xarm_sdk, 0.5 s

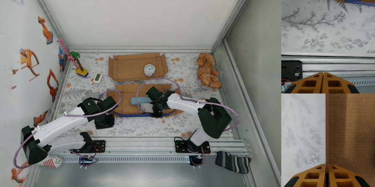R 191 -74 49, 4 26 -96, 100 3 4, 2. L 92 168 120, 1 -16 -99, 12 -98 16, 0. Camera -179 -1 946, 50 0 -87, 0 -100 0
right.set_servo_cartesian([191.1, -74.4, 49.4, 177.3, -15.3, 92.2])
right.set_gripper_position(22)
left.set_servo_cartesian([92.1, 168.0, 119.6, 170.7, 0.5, 7.1])
left.set_gripper_position(0)

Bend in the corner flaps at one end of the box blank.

right.set_servo_cartesian([169.8, -85.0, 47.5, 186.6, -14.2, 95.7])
right.set_gripper_position(0)
left.set_servo_cartesian([92.2, 167.8, 120.1, 170.4, 0.4, 7.1])
